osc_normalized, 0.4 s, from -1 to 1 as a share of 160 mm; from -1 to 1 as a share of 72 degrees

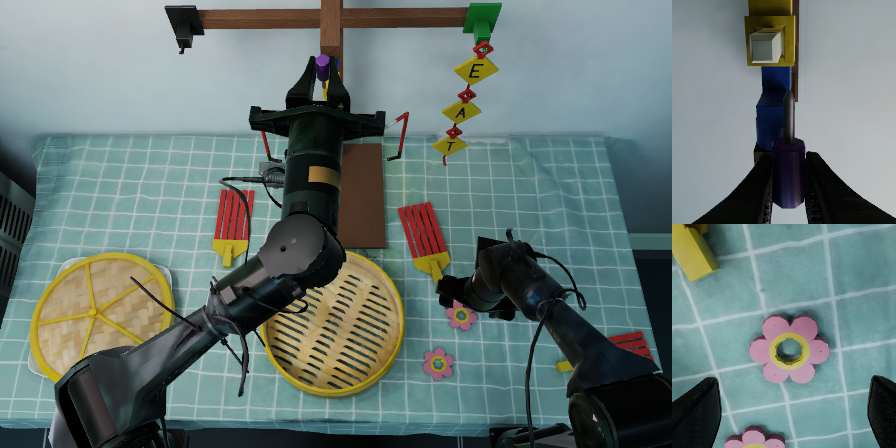R 238 -237 72, 0 0 -100, -24 -97 0, 73. L 391 10 507, 100 -7 1, 7 100 1, 14. Camera 0 -10 949, 41 1 -91, 0 -100 -1

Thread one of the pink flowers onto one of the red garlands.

[0.000, 0.000, 0.000, 0.000, 0.000, 0.000, -0.47, 0.004, -0.005, -0.006, 0.000, 0.000, 0.000, 1.00]
